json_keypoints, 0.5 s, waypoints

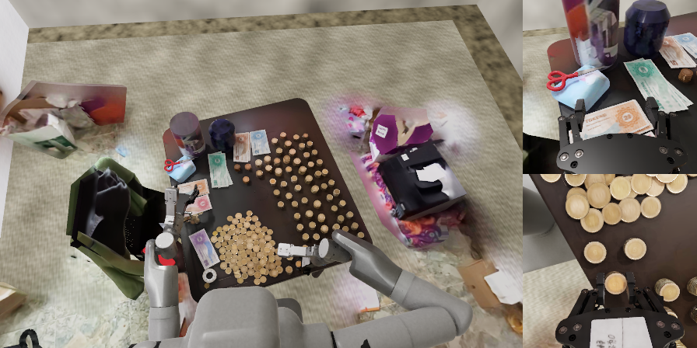R 278 -185 34, 7 33 -94, 98 -19 1, 24. L 573 229 110, 96 -13 -24, -14 -99 0, 70. Camera 18 -40 1238, 47 -2 -88, -5 -100 -1
{"right": {"points": [268.8, -224.7, 146.6, 255.8, -180.8, 33.5, 299.4, -189.3, 33.9]}, "left": {"points": [457.4, 244.9, 139.7, 566.6, 184.5, 110.6, 578.8, 273.5, 110.3]}}

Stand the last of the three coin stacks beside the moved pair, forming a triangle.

{"right": {"points": [268.5, -224.0, 133.3, 260.2, -181.0, 20.3, 293.7, -187.4, 20.5]}}
